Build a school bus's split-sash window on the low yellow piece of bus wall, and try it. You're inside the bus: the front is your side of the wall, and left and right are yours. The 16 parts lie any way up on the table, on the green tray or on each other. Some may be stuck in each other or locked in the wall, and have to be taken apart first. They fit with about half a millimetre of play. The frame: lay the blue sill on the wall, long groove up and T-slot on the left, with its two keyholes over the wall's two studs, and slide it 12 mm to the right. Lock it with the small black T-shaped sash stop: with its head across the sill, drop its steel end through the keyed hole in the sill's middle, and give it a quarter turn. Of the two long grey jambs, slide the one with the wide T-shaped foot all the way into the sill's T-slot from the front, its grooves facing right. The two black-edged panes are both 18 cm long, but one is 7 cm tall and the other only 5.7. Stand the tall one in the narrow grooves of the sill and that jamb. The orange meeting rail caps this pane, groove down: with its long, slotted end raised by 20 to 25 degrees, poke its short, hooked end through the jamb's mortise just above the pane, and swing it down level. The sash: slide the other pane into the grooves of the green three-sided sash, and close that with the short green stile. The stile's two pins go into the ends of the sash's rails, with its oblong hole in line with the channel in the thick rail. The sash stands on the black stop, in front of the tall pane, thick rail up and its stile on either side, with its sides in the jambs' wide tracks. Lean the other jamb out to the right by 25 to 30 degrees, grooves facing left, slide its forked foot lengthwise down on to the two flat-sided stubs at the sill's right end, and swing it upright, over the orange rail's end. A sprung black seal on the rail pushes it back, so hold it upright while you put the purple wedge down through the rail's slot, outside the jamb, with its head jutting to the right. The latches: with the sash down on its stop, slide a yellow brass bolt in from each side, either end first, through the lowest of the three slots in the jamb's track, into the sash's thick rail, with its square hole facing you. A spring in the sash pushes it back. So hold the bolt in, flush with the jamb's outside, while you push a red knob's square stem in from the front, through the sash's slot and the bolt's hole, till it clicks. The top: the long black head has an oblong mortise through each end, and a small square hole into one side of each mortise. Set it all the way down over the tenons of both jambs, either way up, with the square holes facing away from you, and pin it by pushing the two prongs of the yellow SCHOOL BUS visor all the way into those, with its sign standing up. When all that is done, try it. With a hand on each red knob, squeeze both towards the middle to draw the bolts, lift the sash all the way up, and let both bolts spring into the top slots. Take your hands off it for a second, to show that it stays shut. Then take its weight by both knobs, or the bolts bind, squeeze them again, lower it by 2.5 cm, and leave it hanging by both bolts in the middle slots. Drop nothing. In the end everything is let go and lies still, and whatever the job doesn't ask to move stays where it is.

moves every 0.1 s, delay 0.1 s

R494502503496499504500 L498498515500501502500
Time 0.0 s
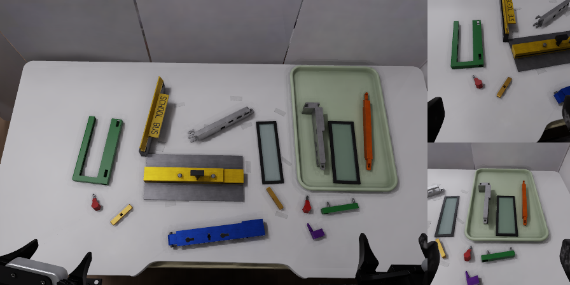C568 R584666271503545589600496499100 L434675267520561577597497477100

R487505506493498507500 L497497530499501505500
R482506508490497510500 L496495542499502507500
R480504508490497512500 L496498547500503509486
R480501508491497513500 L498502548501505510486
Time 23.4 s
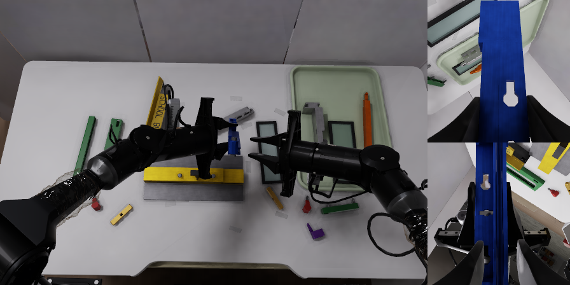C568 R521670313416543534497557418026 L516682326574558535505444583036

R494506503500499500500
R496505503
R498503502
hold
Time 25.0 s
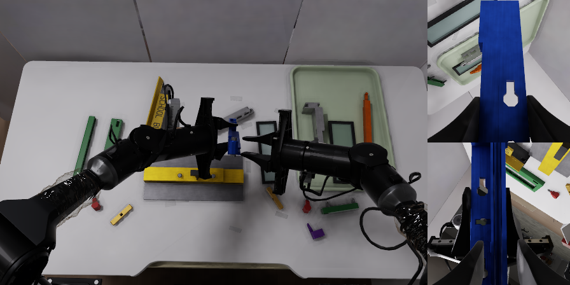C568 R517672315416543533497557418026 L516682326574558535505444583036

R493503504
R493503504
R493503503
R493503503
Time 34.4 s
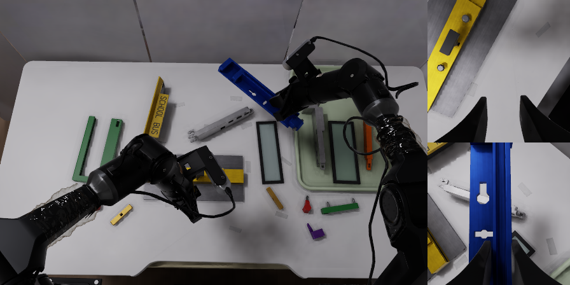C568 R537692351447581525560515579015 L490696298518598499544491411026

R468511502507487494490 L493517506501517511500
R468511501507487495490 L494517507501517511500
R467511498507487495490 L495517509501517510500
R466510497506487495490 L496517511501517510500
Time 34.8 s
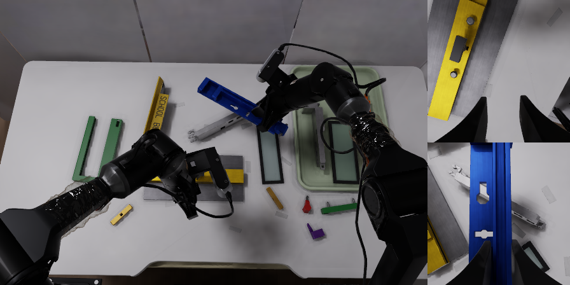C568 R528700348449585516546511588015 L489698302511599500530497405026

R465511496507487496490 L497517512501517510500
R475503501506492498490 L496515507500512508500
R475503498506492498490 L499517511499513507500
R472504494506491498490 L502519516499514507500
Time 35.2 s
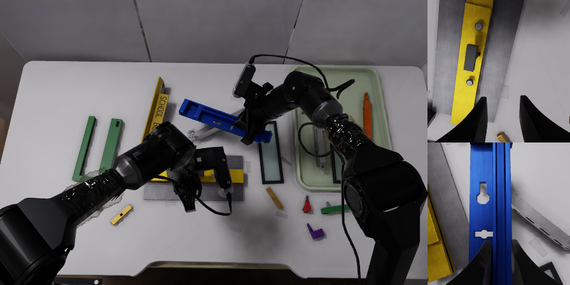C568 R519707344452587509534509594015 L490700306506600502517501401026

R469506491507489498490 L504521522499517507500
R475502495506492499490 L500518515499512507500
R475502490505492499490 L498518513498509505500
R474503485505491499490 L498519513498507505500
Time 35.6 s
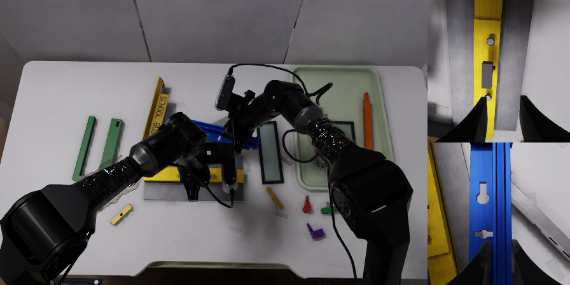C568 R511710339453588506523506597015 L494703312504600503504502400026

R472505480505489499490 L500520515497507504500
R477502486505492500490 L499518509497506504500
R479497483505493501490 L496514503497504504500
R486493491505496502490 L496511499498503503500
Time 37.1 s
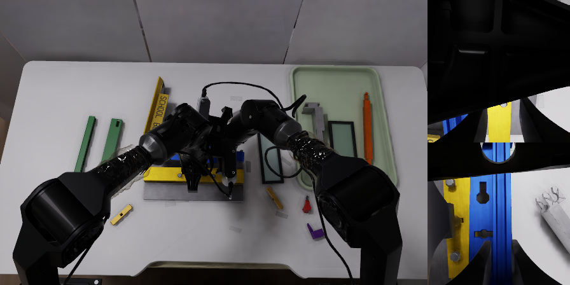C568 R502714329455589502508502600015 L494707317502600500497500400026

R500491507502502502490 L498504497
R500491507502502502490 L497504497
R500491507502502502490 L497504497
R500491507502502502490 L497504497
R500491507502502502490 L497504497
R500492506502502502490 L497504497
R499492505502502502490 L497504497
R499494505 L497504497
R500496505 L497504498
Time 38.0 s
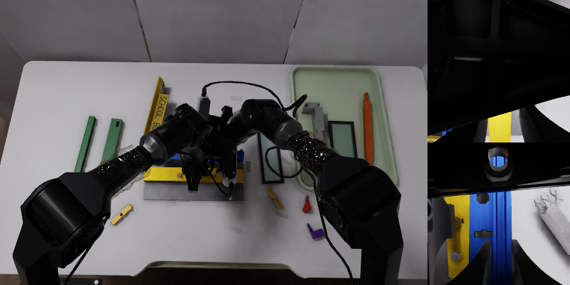C568 R502713329454589502508502600015 L494707317502600500497501400026

R500496504 L498503498
R500496504 L498502499
R500497504 L499501499
R500497504 L499501499
R500497504 L499501499
R500497504
R500497504
R500497504
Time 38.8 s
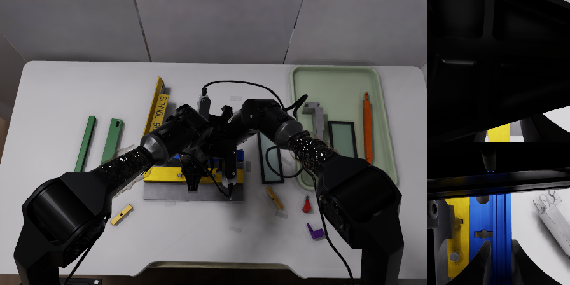C568 R502712330454589503509501600015 L494708317501600500497500400026

R500498503
hold
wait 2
R511498511
R522496521
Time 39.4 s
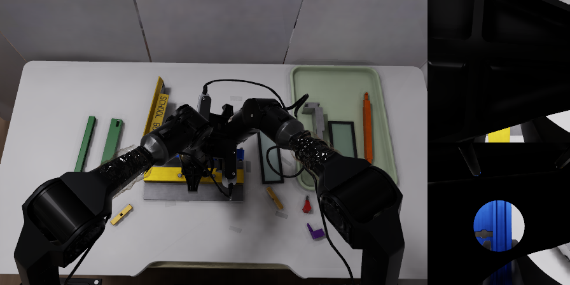C568 R502712331454588504510501600015 L494708317501600500497500400026

R527496525
R534498518
R538503508
R536506501498497499490
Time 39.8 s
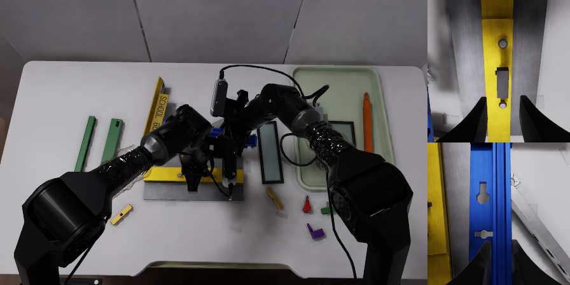C568 R513709340453588508512497599015 L494708317501600500497500400026

R538504495497497499490
R540501491498497499490
R537500489498497499490
R538500487498497499490
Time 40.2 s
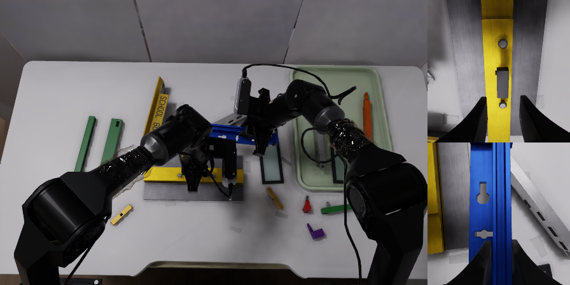C568 R526709340453588508511497599015 L494708317501600500497500400026

R539501486497497500490
R537501485497497500490
R536502479497497500490
R535503474497496500490
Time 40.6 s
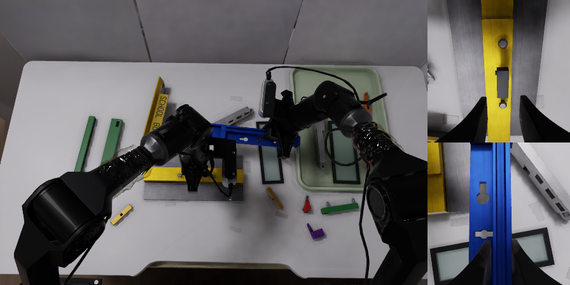C568 R539708338454588508511496599015 L494708317501600500497500400026

R529503472496495501490
R526503471496494501490
R522503471496494501490
R518504472497495501490
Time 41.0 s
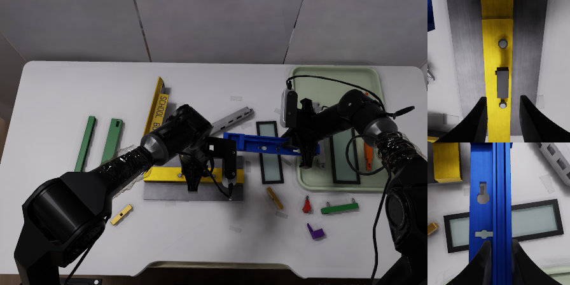C568 R549708331453588507507496600015 L494708317501600500497500400026

R514504474496495502490
R511504478496496502490
R508503481496496502490
R506503482496497502490
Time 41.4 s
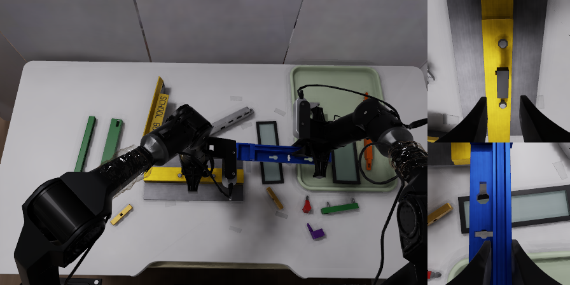C568 R555708327453588506505496600015 L494708317501600500497500400026

R505503482496497502490
R504503483496497501490
R503503483495497501490
R503503483495497502490
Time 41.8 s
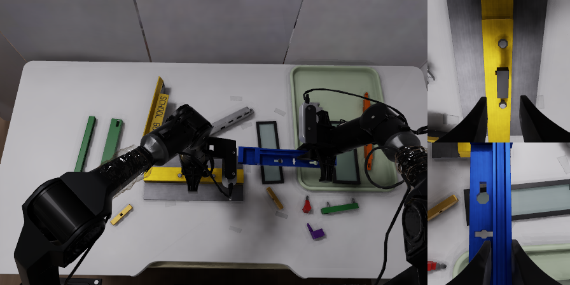C568 R557708325453588507504495600015 L494708317501600500497500400026

R502503484495497502490
R500504485495497501490
R498503487495497501490
R497503488495497502490
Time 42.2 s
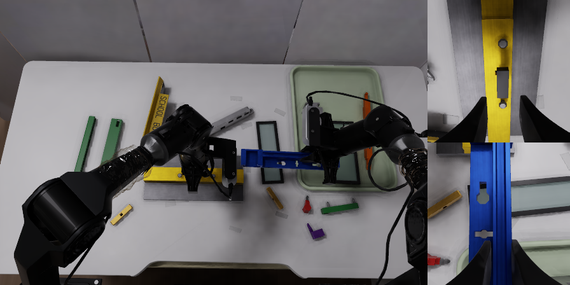C568 R558708323452588506504495600015 L494708317501600500497500400026

R497503488495497502490
R497503488495497501490
R497503489495498501490
R497503489495498501490
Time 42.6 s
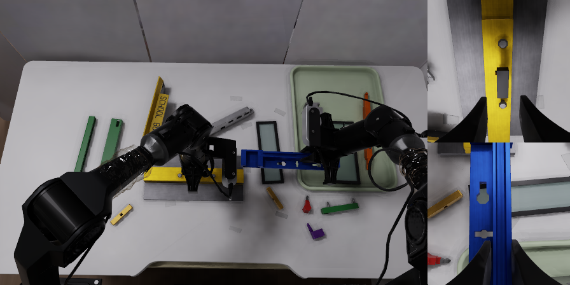C568 R558708323452588506503495600015 L494708317501600500497500400026

R497503489495498501490
R497503489495498501490
R497503489495498501490
R497503489495498501490
R497503490496498501490
R499503493497498501490
R500503496
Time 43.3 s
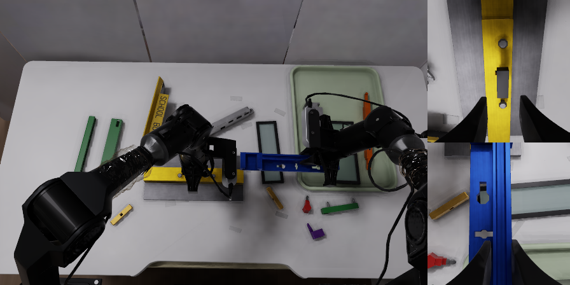C568 R557708321451587503502498600015 L494708317501600500497500400026

R500503497
R500502498
R500502498
R500503498
R500503498
R500503498
R500502498
R500502498
R500502498
R500502498
R500503498 L499506500
R500502499 L499512499
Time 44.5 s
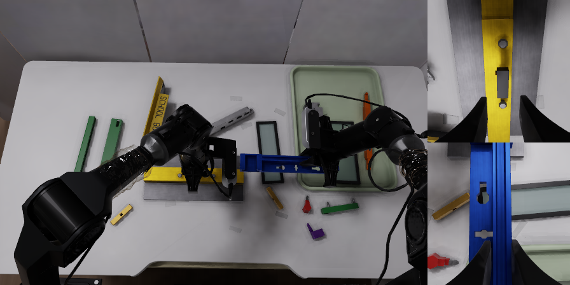C568 R557708321451587502502498600015 L494708317501600500497500400026

R500502499 L499517499
R500502499 L500518501
L501513501501500499500
L501511501
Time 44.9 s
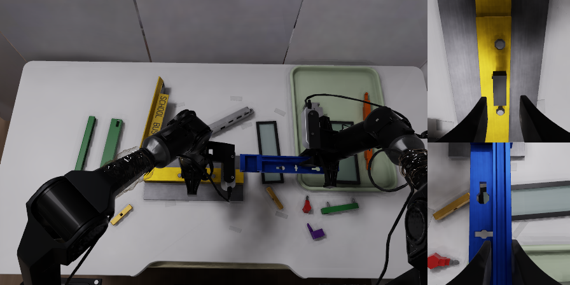C568 R557708321451587502502498600015 L493714316500600499497499400026

L500509501
L500509501
L500509501
L500509501
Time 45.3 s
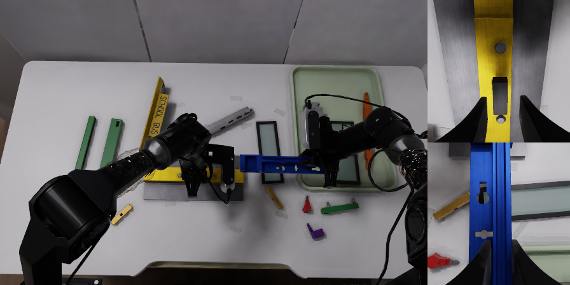C568 R557708321451587502501498600015 L493717316501600500497500400026

L500510502
L500507502
L500504501
L500502501
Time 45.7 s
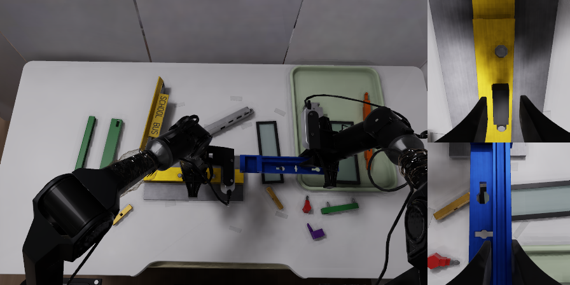C568 R557709320451587502501499600015 L493719316501600500496500400026

hold
hold
hold
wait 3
L499500501500500500474
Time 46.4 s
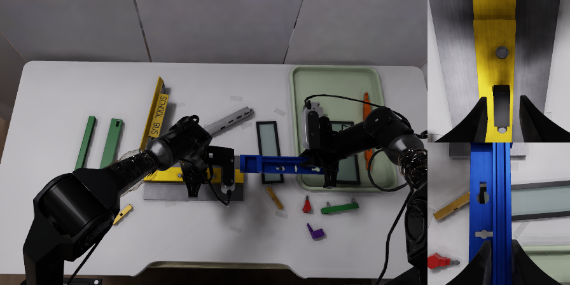C568 R557709320451587502501499600015 L493719316501600500496500400026

L499500500500500500474
L499500500500500500488
L499500500500500500489
L499500500500500500489
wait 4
L500500501500492500490
L500499501500485501490
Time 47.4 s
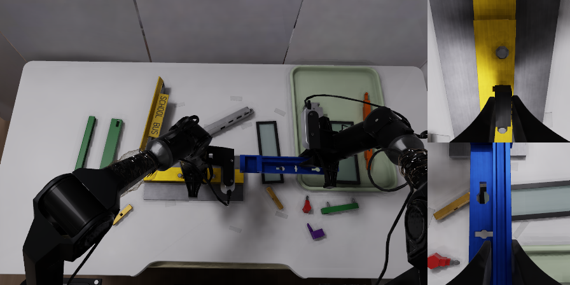C568 R557709320451587502501499600015 L493719316501600500498500400012

L500499501500479501490
L500499500499477502490
L500499501499477501490
L501499501500477501490
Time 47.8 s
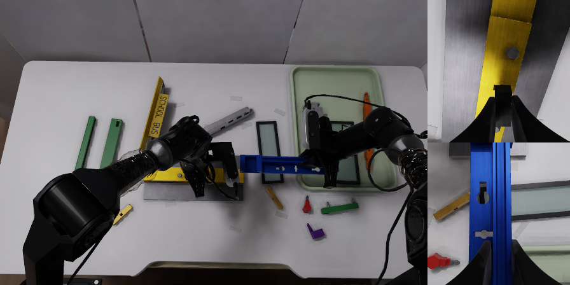C568 R557709320451587502501499600015 L493719316501600500522500402012

L501499501500477501490
L501499501499477500490
L501499501499477500490
L500499501499477500490
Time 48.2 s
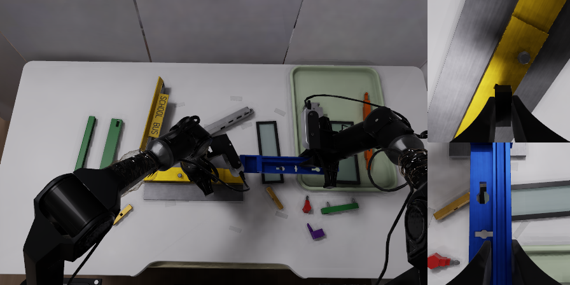C568 R557709320451587502501499600015 L493719316500600500543500410012

L500499500499476500490
L501499500499476500490
L501499500499476500490
L501499500499476500490
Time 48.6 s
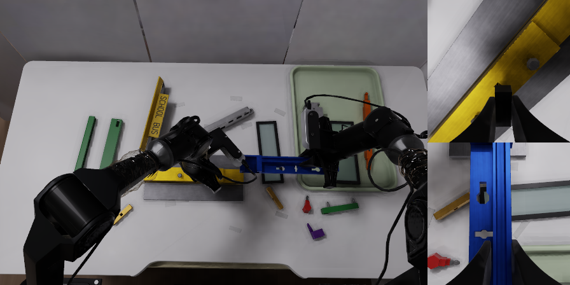C568 R557709320451587502501499600015 L493719316500600500567500426012

L500499500499476500490
L500499500499476500490
L501499500499476500490
L501499500499476500490
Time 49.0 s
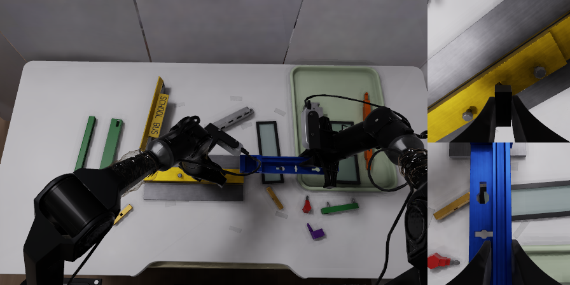C568 R557709320451587502501499600015 L493719316500600500582500443012

L501499500499475500490
L500499500499475500490
L500499500499476500490
L501499501499476500490
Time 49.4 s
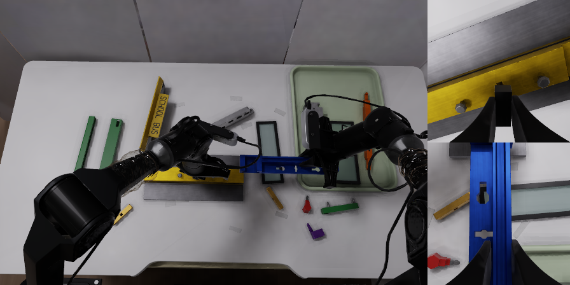C568 R557709320451587502501499600015 L493719316500600500595500470012

L500499500499476500490
L501499500499476500490
L501499500500483500490
L500499500500491500490
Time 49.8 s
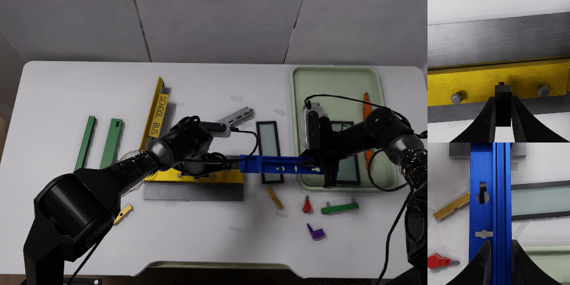C568 R557709320451587502501499600015 L493719315500600500600500494012

L500499500500497500490
hold
hold
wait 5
L500497500
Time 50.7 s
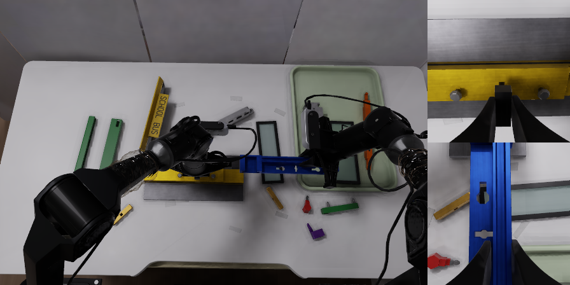C568 R557709320451587502501499600015 L493719315500600500600500497012

L499495499
L499492499
L499490499
L500485500
L500481500
L500477500
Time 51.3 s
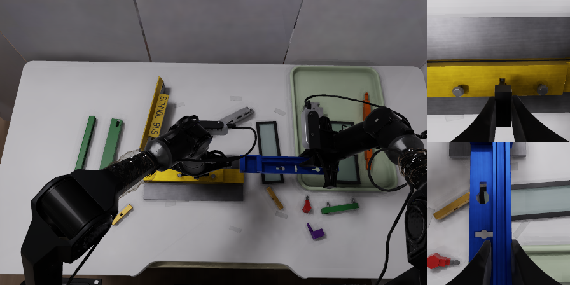C568 R557709320451587502501499600015 L493716315500600500600500497012

L500475500
L500481501
L502488502
L503492502
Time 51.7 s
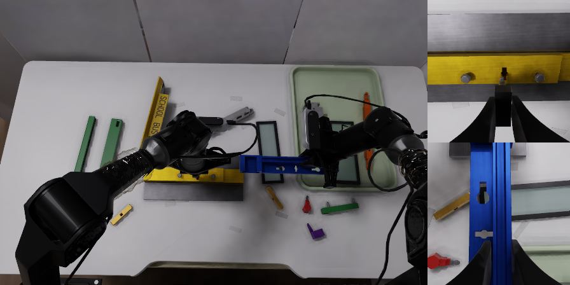C568 R557709320451587502501499600015 L492712314499600499600501497012

L503494503
L503494503
L503494503
L503494503
L503494503
L503494503
L503494503
L503494503
L502495502
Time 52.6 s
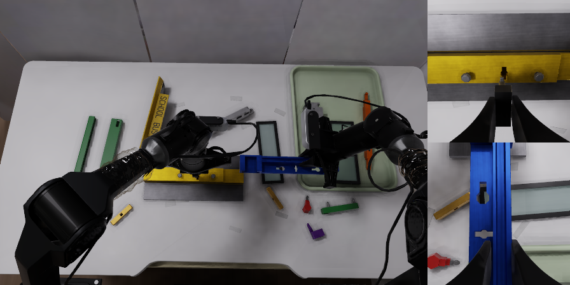C568 R557709320451587502501499600015 L493711315500600499600500497012

L501497501
hold
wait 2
R486502504 L495486504501499499490
R473504507500500499490 L488473507503499497490
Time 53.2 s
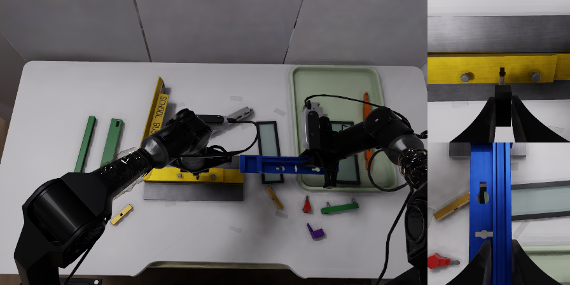C568 R557709320451587501501499600015 L493710315500600500600500497012

R465505511500500498490 L485465509504500496490
R461503515502501498490 L479465510505500496490
R460501517503502498490 L474468509505500496490
R461500517503502498490 L473472508504500496490
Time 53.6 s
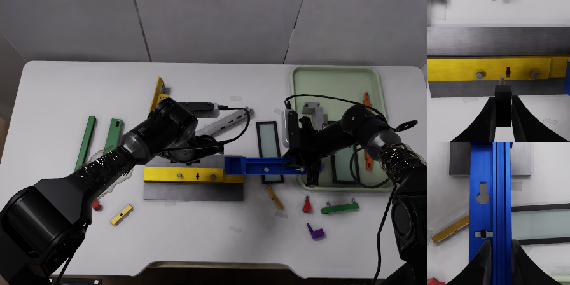C568 R545711322452588498499501600015 L487697319506600506600494498012

R460499515503503499490 L470474506505500497490
R459499513503502499490 L469475504505500497490
R460498512504502500490 L469476502505500497490
R458498510504502500490 L473480501505500497490
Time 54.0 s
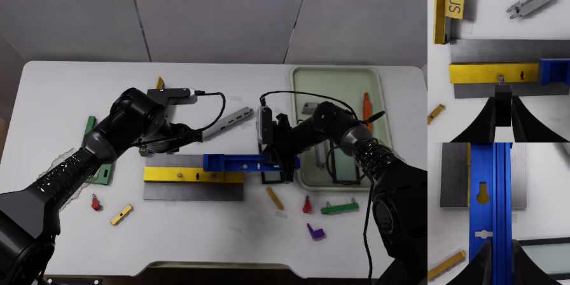C568 R532712323453588498499502600015 L477687322509599513600491499012

R456498508504502501490 L477484500504500498490
R458497508504502501490 L482488499503500498490
R457497506504502501490 L490494499
R456497504504503502490 L497499498
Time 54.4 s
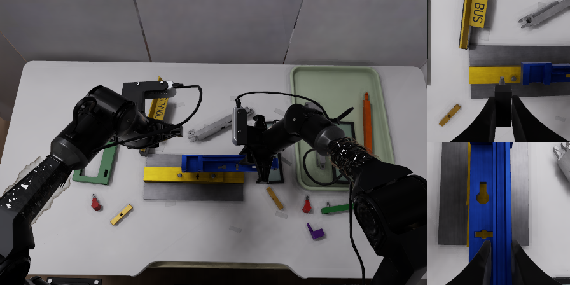C568 R519714323453588497499502600015 L469681322511598518599489499012

R458496504504503502490 L500503498
R460497503505502502490 L501504498
R464496503505502503490 L501504498
R468496503505502503490 L502503498
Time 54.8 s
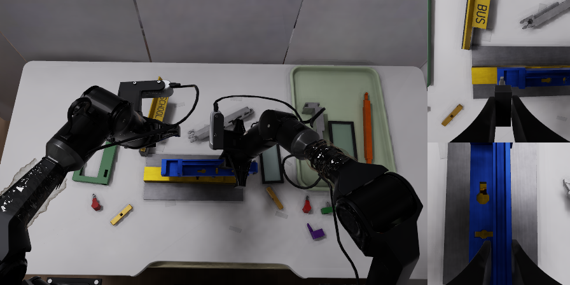C568 R507715320453588497499503600015 L469681322511598518599489499012

R472496504504502503490 L502503498
R476495505504503503490 L502503499
R479495506504503503490 L502503499
R482496507504503503490 L502503499
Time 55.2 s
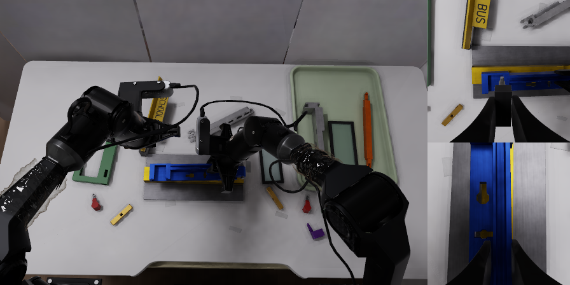C568 R501717318453588497498503600015 L469681322511598518599489499012

R484496507504503503490 L502503499
R484496508504503503490 L502503499
R484495507504502503490 L502502499
R484495507504502503490 L501502500
